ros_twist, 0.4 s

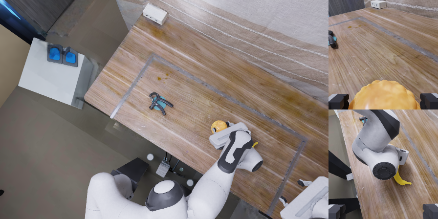R 435 -325 426, 12 35 -93, 94 -35 -1, 78. L 577 -64 91, 39 64 -66, 81 -58 -8, 72. Camera 356 156 1181, 13 9 -99, 51 -86 -1

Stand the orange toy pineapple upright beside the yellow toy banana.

right_twist: {linear: {x: 0.000, y: 0.000, z: 0.000}, angular: {x: 0.00, y: 0.00, z: 0.00}}
right_gripper: {position: 0.078}
left_twist: {linear: {x: 0.001, y: 0.000, z: 0.012}, angular: {x: 0.00, y: 0.01, z: 0.00}}
left_gripper: {position: 0.078}
